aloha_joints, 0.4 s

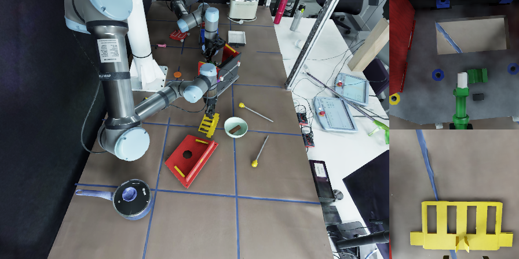R joints 42 -81 110 -80 110 -106, 457 -372 98, 14 -4 -99, 27 96 0, 41. L joints -31 -133 -97 -83 -111 -27, 424 71 131, 1 -3 -100, -66 -75 1, 15. Camera 404 -1125 1024, -3 57 -82, 100 7 1
[-0.548, -2.328, -1.701, -1.455, -1.943, -0.470, 0.17, 0.732, -1.419, 1.916, -1.391, 1.918, -1.851, 0.47]

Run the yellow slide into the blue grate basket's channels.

[-0.534, -2.397, -1.640, -1.436, -1.942, -0.511, 0.00, 0.729, -1.421, 1.918, -1.391, 1.914, -1.849, 0.47]
